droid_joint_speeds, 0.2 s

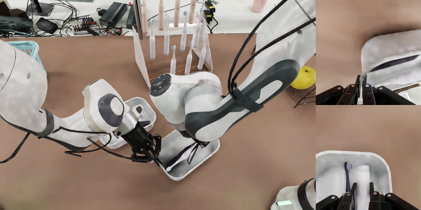R joints -2 22 60 -139 -35 120 139, 223 -235 74, -2 -43 -90, -79 -55 28, 24. L joints -72 31 5 -119 -86 142 -23, 157 -76 63, -40 -54 -74, 56 -78 27, 8. Camera -111 -69 769, 59 -1 -80, -2 -100 0

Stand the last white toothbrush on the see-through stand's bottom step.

[0.03, -0.32, 0.00, -0.01, 0.34, 0.00, -0.26, 1.00, 0.00, 0.00, 0.00, -0.01, 0.00, 0.00, 0.00, 1.00]
